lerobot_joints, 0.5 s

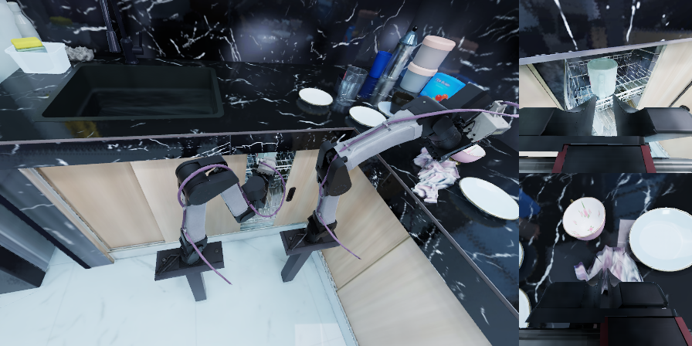R joints -90 75 110 -66 2 12, -1 -540 47, -4 -86 -51, -98 14 -16, 8. L joints -70 97 25 85 -46 11, 249 -79 -187, 91 -38 16, -39 -92 -1, 33. Camera -331 150 416, 65 -24 -72, -22 -97 11
{"right_j1.pos": -90.1, "right_j2.pos": 75.1, "right_j3.pos": 110.1, "right_j4.pos": -65.7, "right_j5.pos": 2.3, "right_j6.pos": 12.0, "right_grip.pos": 9, "left_j1.pos": -70.0, "left_j2.pos": 96.9, "left_j3.pos": 25.1, "left_j4.pos": 85.4, "left_j5.pos": -46.2, "left_j6.pos": 10.6, "left_grip.pos": 38}

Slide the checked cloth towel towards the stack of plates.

{"right_j1.pos": -105.3, "right_j2.pos": 76.1, "right_j3.pos": 112.7, "right_j4.pos": -69.2, "right_j5.pos": -2.9, "right_j6.pos": 12.8, "right_grip.pos": 9, "left_j1.pos": -70.0, "left_j2.pos": 96.9, "left_j3.pos": 25.1, "left_j4.pos": 85.4, "left_j5.pos": -46.2, "left_j6.pos": 10.6, "left_grip.pos": 39}
